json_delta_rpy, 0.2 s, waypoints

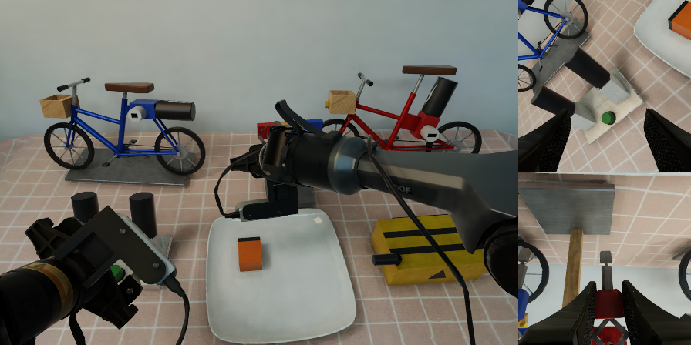R 458 4 115, 70 9 -70, -14 99 -1, 23. L 239 212 160, 71 0 -70, -52 -68 -52, 68. Camera 15 16 541, 70 1 -72, 0 -100 -2

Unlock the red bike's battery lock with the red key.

{"right": {"position": {"x": -12.4, "y": -1.7, "z": 14.1}, "rotation": {"roll": 0.3, "pitch": 0.4, "yaw": -0.1}, "grip": 0.00}, "left": {"position": {"x": 6.7, "y": -19.9, "z": 0.0}, "rotation": {"roll": 8.4, "pitch": 0.4, "yaw": -8.3}, "grip": 0.46}}
